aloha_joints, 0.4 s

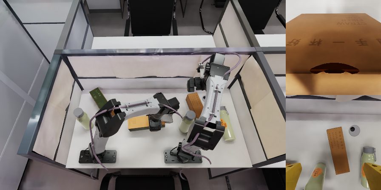R joints -19 84 90 -77 -5 -20, 295 -316 247, 33 -2 -94, 2 -100 3, 94. L joints -64 113 88 -71 -8 20, 177 -68 82, 8 16 -98, -99 -10 -10, 65. Camera -190 -33 992, 51 2 -86, 0 -100 -2
[-1.113, 1.974, 1.538, -1.243, -0.137, 0.352, 0.70, -0.337, 1.466, 1.569, -1.351, -0.085, -0.341, 1.00]

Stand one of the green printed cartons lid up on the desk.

[-1.092, 1.812, 1.431, -1.087, -0.260, 0.238, 0.66, -0.342, 1.656, 1.481, -1.304, -0.036, -0.487, 1.00]
